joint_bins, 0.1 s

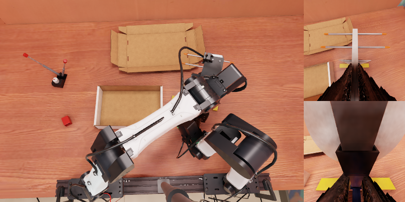R joints 41 107 18 58 54 26, 326 -150 63, 93 -27 -27, -27 -96 1, 20. L joints -58 118 113 -53 -25 -36, 334 -149 221, 61 -19 -77, -27 -96 3, 14. Camera 38 30 885, 33 0 -95, -3 -100 -1

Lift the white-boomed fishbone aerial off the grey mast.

127 131 128 131 127 128 0 128 129 135 123 128 128 0
